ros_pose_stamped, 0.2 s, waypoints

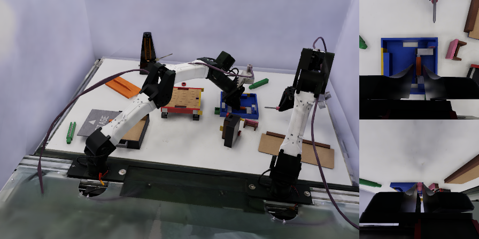R 396 -347 56, 0 18 -98, -100 -1 0, 14. L 429 -172 30, 3 -77 -64, -100 -3 -1, 27. Camera -714 -79 863, 77 11 -63, 14 -99 0
right_pose: {position: {x: 0.3964, y: -0.3469, z: 0.0556}, orientation: {x: -0.709, y: 0.700, z: 0.064, w: 0.062}}
right_gripper: {position: 0.0136}
left_pose: {position: {x: 0.4290, y: -0.1719, z: 0.0300}, orientation: {x: 0.648, y: -0.633, z: 0.306, w: 0.292}}
left_gripper: {position: 0.0271}

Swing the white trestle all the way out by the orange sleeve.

right_pose: {position: {x: 0.3964, y: -0.3469, z: 0.0554}, orientation: {x: -0.709, y: 0.700, z: 0.064, w: 0.062}}
right_gripper: {position: 0.0000}
left_pose: {position: {x: 0.4298, y: -0.1708, z: 0.0271}, orientation: {x: 0.652, y: -0.631, z: 0.304, w: 0.291}}
left_gripper: {position: 0.0267}
